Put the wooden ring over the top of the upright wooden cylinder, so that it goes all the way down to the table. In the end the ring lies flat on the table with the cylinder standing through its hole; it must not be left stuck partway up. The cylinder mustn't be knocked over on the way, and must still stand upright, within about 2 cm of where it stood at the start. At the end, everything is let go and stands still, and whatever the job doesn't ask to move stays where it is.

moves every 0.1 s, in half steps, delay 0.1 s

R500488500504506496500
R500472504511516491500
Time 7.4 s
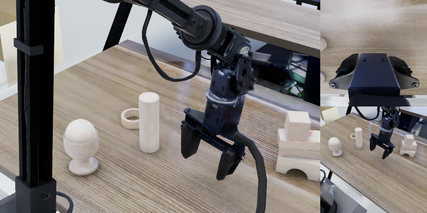C533 R517610383486599497428492569052

R498458506513522485500
R503444510516524477500
R493434517516524477500
R486430521514526477500
R486444527514520479500
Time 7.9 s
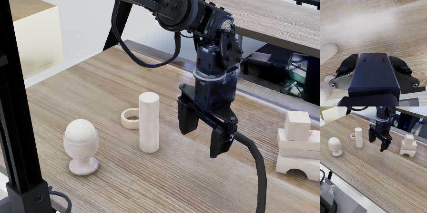C533 R516599385500600507442494581052

R486462531513512483500
R486470531511512485500
R487468535513512483500
R474478548513516481500
R462490557512522479500
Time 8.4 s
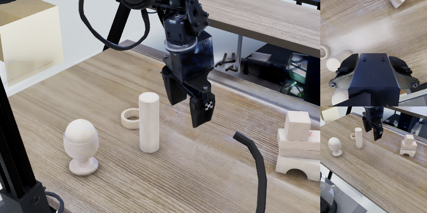C533 R511593391516598512453497588052

R471494542509510487500
R469494542507510485500
R466494551506524477500
R451498564506520475500
R449502564506520477500
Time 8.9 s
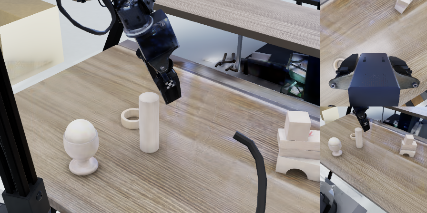C533 R503590402537591515470496595052

R467502539503510488500
R469502538499512486500
R466496549502526478500
R452506562502522476500
R450516560500522476500
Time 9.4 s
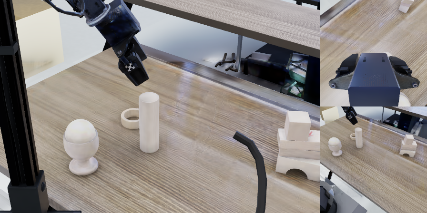C533 R494590414555583510487497599052

R462536549498524476500
R471552540498524476500
R484540523497516484500
R493536513495514486500
R501534508499520484500
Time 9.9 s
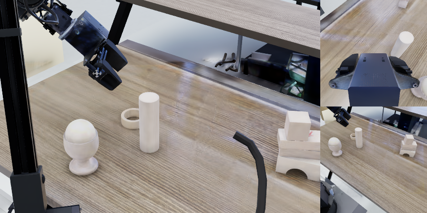C533 R486598423571571498503499600052

R501538508499518486500
R500524504499510492500
R500516504499510492500
R502514504501512490500
R502520504499510490500
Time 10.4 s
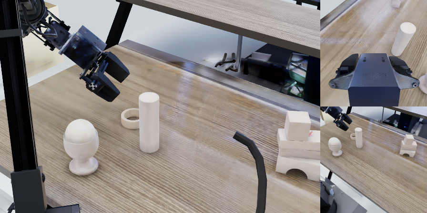C533 R486604424577564489514500599052

R502518502499510492500
R502510502502508494500
R504510502502508494500
R502512502502510494500
R502514502500510494500
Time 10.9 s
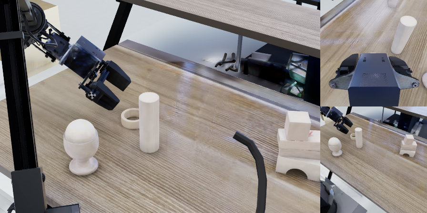C533 R486607424579559484519500598052

R502508502500506496500
R502502502
hold
hold
hold
hold
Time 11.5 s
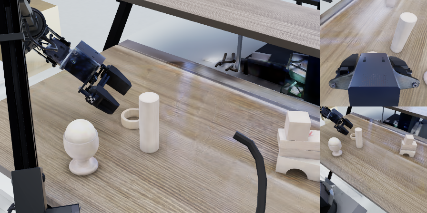C533 R486609424580557482521501598052

hold
hold
hold
R516512495
R523518492500502500500
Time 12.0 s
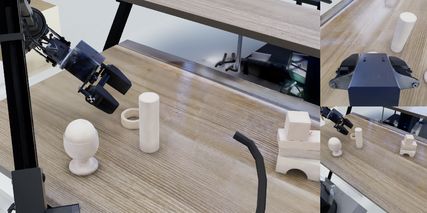C533 R486609424580557482522500598052

R521516492
R522520494
R520520495
R516520495
R512514495
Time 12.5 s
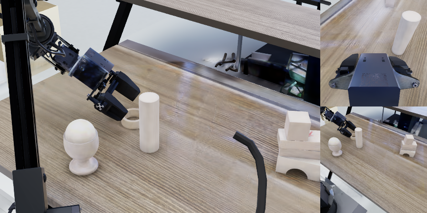C533 R490612423581556481523500597052

R512514497
R512514497
R512516497
R510516497
R508516497
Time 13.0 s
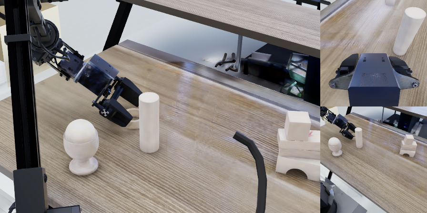C533 R492614422581556481523500597052

R506512496
R506506498
R504504500
R504504500
R504504500
R504504500
R504504500
R504504500
R504504500
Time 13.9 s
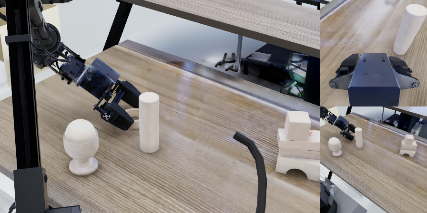C533 R492615422581556481523500597052

R504502498
hold
hold
hold
hold
R500500500500500502460
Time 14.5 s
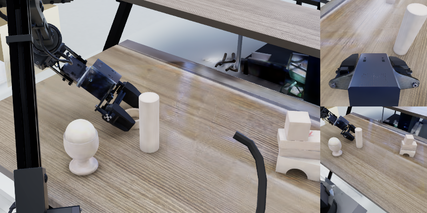C533 R492616422580556481523500597052

R500500502500500502460
R500500500500500500460
R500500500500500500460
R500500500500500500460
R500476500502508506490
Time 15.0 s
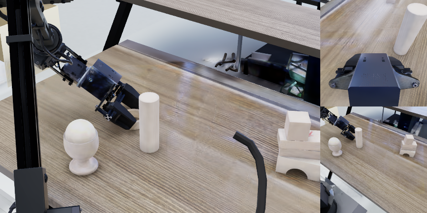C533 R493616422580557481523500597041

R496452502505516510490
R498432500505522512490
R500412500507524514490
R500408496509524515490
R501408492511526515490
R507414481511526515490
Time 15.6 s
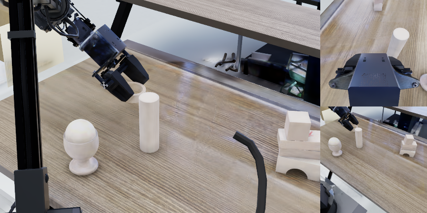C533 R493601421570564469540501591040

R512418473511524515490
R519440454511524513490
R522464444511522511490
R518480450507516510490
R515486461507514508490
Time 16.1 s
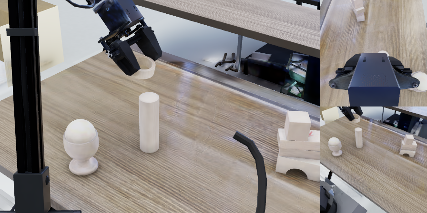C533 R496588413557573461556500583040

R512492467509514507490
R510494469509512507490
R508492475508510505490
R505492484506508504490
R501500492504506504490
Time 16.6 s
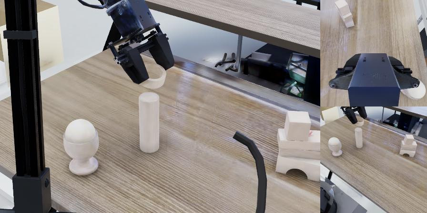C533 R500587404549577458565500576040

R498506494504504504490
R498510496502504504490
R498510496502506506490
R500512496502506506490
R498510496
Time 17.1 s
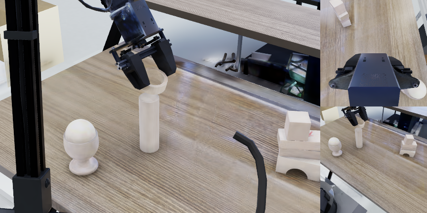C533 R500589403546578458568500574040

hold
hold
hold
hold
hold
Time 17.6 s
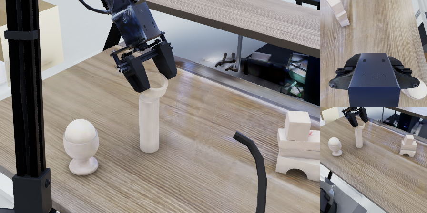C533 R500590403545579458569500573040

hold
R496510500
R494520502502498500490
R496520500
R496514500
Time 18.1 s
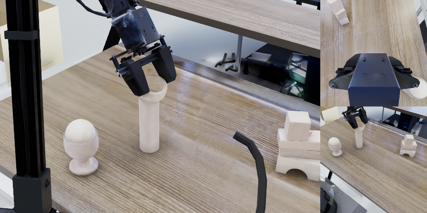C533 R500592403544580459569499573040

R496510500
R496510502
R494508504
R492504507
R491502509
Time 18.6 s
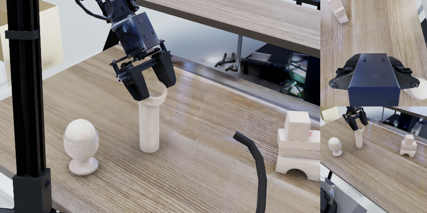C533 R500593403544580459569499572040

R489504509
R490508507
R492512503
R494510500
R498508504496498496490
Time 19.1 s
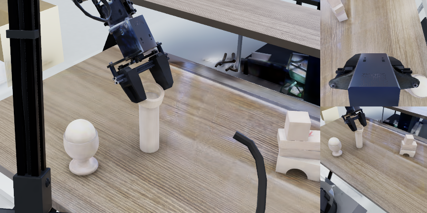C533 R499595403544580459569499572040

R500506506493498492490
R498506504485498485490
R498506502478498480490
R496504502485498487490
R496502502494498494490
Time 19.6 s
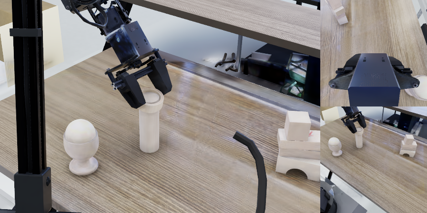C533 R499597404549573453569499572040

R498496502
R498496502
R498498502
R498498502
R498498502
hold
R498496502
hold
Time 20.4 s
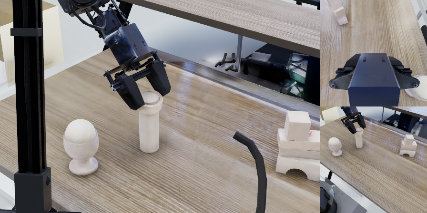C533 R498597404551571452569499572040

hold
hold
hold
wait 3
R502508500491500491490
R502514502481500481490
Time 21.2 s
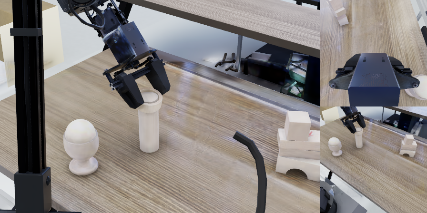C533 R499597404552570451569499572040

R498530502481498481490
R496538502485498485490
R496544498492500495490
R496548496
R498534496
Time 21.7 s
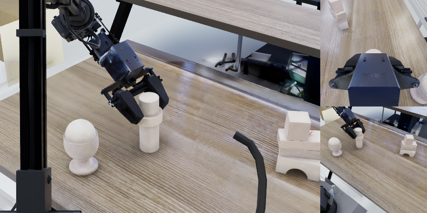C533 R498604404560556443569499572040

R500532498
R500532498
R498530496
R498528496
R498524498
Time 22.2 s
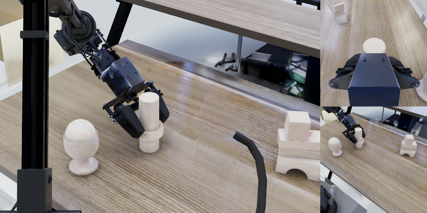C533 R499609404561556443569499573040

R500522498
R500516498
R498516498
R498518498
R498516498
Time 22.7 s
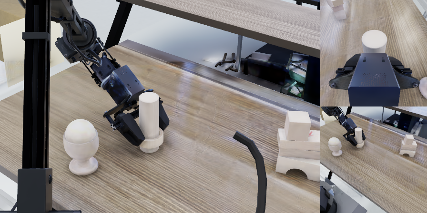C533 R499613404561555443569499573040

R498514498
R500510498
R500508498
R498506498
R498506498
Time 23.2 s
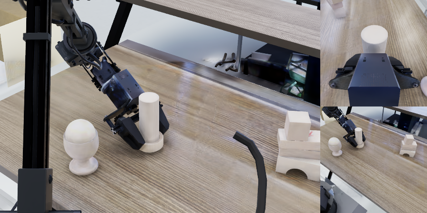C533 R499615404561555443568499573040

R498506498
R500506498
R500504498
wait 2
R500502500500500502514
R500502498500500502512
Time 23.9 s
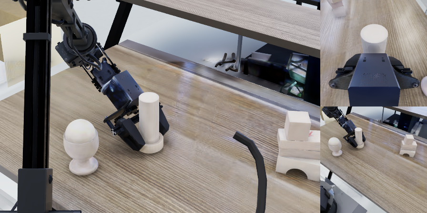C533 R499615404561556444568499573041

R500502500500500502510
hold
hold
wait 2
R493484509
R487468517502500498500
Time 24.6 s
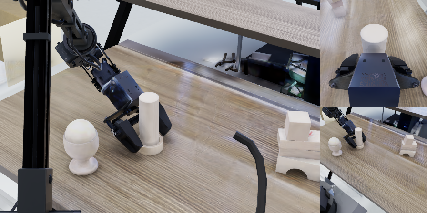C533 R499615404561556444568499573051

R476452526
R466444533
R464450533500498500500
R466454531
R476464522
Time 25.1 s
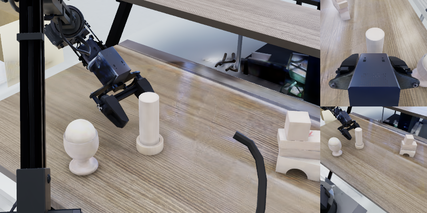C533 R493607411562555444568498573051

R483474513
R490484505
R494490502
R496492500
R496492500
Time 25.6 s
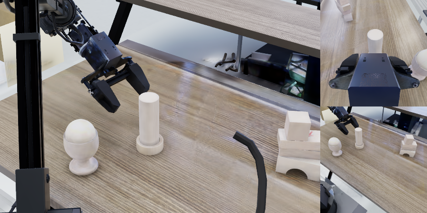C533 R490603413562555445568497573051

R496490500
R496492500
R496492500
R496492500
R498490500
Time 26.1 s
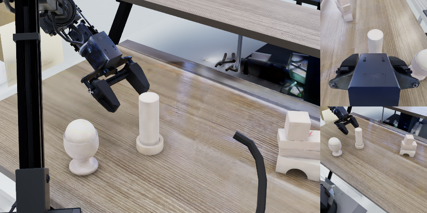C533 R490603413562555445568497573051

R496492500
R496490500
R496492498
R498492500
R498492500
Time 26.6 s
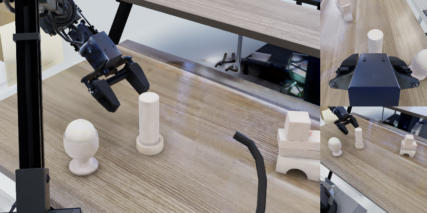C533 R490603413562555445568497573051

R496492500
R496492500
R496492500
R496492500
R496490500
R498490500
R498492498
R496492500
R496492500
done
